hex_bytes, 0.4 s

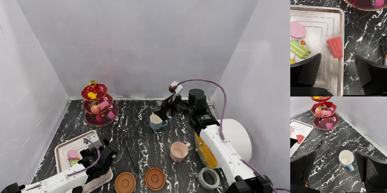R 80 546 475, -77 22 60, 61 1 79, 94. L -254 766 338, -44 47 76, 85 -6 53, 78. Camera 857, 0 71 70, 100 0 0

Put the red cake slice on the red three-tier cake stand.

8008008008008008000118077FE8057FC8078042B8
